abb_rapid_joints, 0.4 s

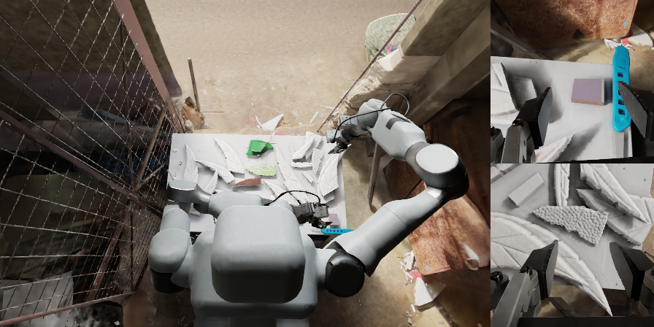R joints -132 -43 62 77 45 2 -53, 493 -317 141, -2 24 -97, 100 9 0, 49. L joints 21 -81 66 -103 -54 38 -21, 212 -309 102, 12 -73 -68, -98 -18 2, 60. Camera 6 13 1389, 31 2 -95, 3 -100 -1
T_ROB_R: MoveAbsJ [-131.7,-42.9,61.9,76.6,45.4,2.3,-53.1], vmax, fine, tool0;
T_ROB_R: g_MoveTo 49.4;
T_ROB_L: MoveAbsJ [21.0,-80.9,66.4,-103.2,-53.5,37.5,-21.0], vmax, fine, tool0;
T_ROB_L: g_MoveTo 59.7;

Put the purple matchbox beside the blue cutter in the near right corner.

T_ROB_R: g_MoveTo 49.8;
T_ROB_L: MoveAbsJ [19.2,-80.3,66.8,-105.0,-54.8,37.4,-21.8], vmax, fine, tool0;
T_ROB_L: g_MoveTo 59.4;
